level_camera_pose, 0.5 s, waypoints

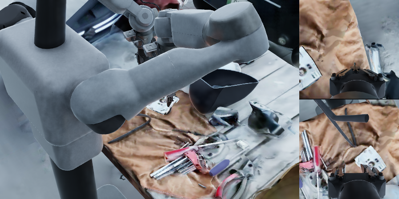R 58 894 995, 0 100 0, -33 0 94, 49. L -23 977 1220, -1 100 0, -39 0 92, 2. Camera 1015, 0 67 75, 100 0 0
R514723499500600500467500594049 L494744555499600500461500592002

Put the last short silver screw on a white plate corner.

R521715484500600500467500595050 L508734534500600500466500594000
